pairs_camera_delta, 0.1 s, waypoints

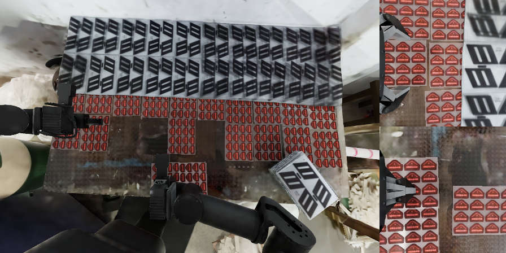R -86 219 705, 2 3 100, 100 -1 -2, 0. L -422 -19 730, 1 1 100, 100 1 -1, 94. Camera 751, 0 -17 -99

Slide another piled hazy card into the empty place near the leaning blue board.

R: position x=+2 y=-2 z=-1 rotation rx=-0.1 ry=-0.9 rz=+0.2 | L: position x=+2 y=+2 z=+0 rotation rx=+0.0 ry=+0.0 rz=-0.3 grip=-1
